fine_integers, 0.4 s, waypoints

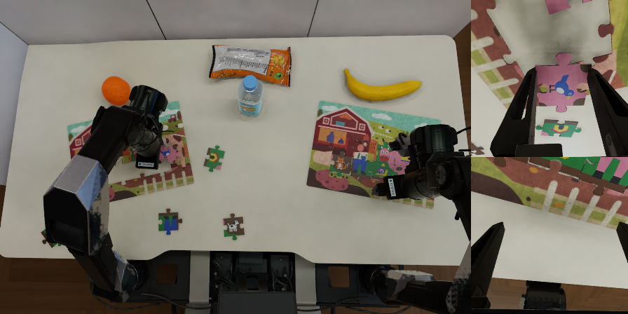R 222 -331 68, 0 1 -100, 11 -99 -1, 97. L 316 233 41, 0 -1 -100, 100 -7 0, 44. Camera 147 -2 849, 19 5 -98, 1 -100 -5
22229,-33137,6769,-31274,-1773,-58,9730,31563,23339,4137,22972,21353,-62,4366

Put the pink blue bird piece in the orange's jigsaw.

22209,-33127,6768,-31271,-1771,-50,9760,32982,26034,3558,20939,23418,-140,3790
